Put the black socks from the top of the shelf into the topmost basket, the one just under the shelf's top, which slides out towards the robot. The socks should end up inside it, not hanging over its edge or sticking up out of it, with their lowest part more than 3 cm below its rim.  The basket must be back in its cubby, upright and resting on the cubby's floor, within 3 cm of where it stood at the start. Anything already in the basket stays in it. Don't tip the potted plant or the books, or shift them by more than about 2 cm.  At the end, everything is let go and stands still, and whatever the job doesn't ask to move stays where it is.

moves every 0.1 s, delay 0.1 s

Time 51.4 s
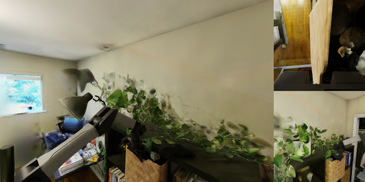C504 R513631419515598514566480572007

R488460495502502500494
R488459495502502499494
R488459496503502499495
R489458496503502498495
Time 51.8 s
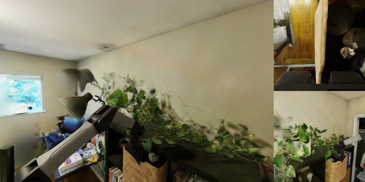C504 R508631414510599508567487573004

R490456498503502498496
R492456500504502497497
R493456502505502497497
R494457503506502496498
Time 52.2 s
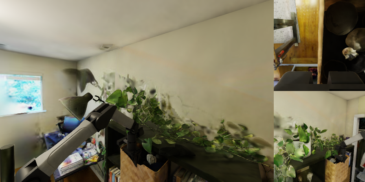C504 R504631409506600504567493573003

R495458505506502495498
R499465508506502495498
R502469512506502495498
R504473513505502496498
